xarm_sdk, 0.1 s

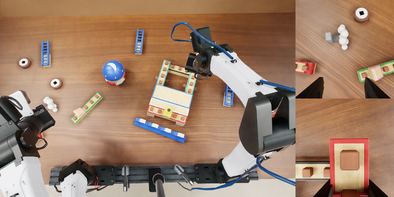R 414 -184 85, 34 -11 -94, -31 -95 -1, 31. L 195 377 190, 48 30 -82, 53 -85 0, 43. Camera 61 29 780, 30 -1 -95, -2 -100 0
right.set_servo_cartesian([414.3, -184.4, 85.5, -179.7, -20.7, -18.4])
right.set_gripper_position(287)
left.set_servo_cartesian([195.3, 376.8, 189.9, 179.8, -34.5, 32.0])
left.set_gripper_position(396)

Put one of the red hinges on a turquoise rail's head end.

right.set_servo_cartesian([413.3, -184.6, 78.2, -180.2, -19.7, -18.0])
right.set_gripper_position(0)
left.set_servo_cartesian([195.2, 377.0, 189.8, 179.8, -34.6, 32.0])
left.set_gripper_position(401)
